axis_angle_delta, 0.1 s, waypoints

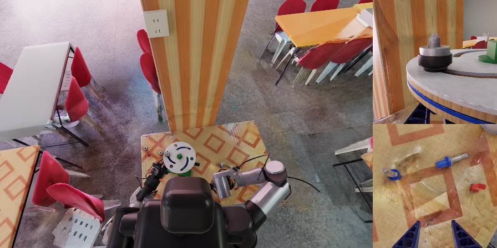R 246 -274 168, 30 -34 -89, -76 -65 -1, 37. L 389 114 203, 84 -51 20, -51 -86 -1, 16. Camera 37 -32 1314, 48 2 -88, 0 -100 -2

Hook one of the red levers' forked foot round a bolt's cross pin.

right position: -0.9 -1.5 -1.2; rotation: -0.19 -0.16 -0.97 3.0; gripper: 3.6
left position: 0.0 0.0 0.0; rotation: -0.12 -0.81 0.58 0.1; gripper: 0.0
